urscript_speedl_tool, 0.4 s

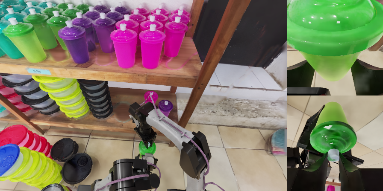R 46 712 270, 0 99 -11, 86 6 51, 20. L 38 837 263, 8 12 99, 100 3 -8, 68. Camera 849, 2 75 66, 100 -3 0

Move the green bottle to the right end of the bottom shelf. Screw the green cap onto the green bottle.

speedl(in_tool([0.003, 0.004, 0.015, -0.01, 0.02, -0.10]), a=5) # right
rq_move(227) # right
speedl(in_tool([-0.001, -0.001, -0.001, 0.00, 0.00, 0.00]), a=5) # left
rq_move(174) # left
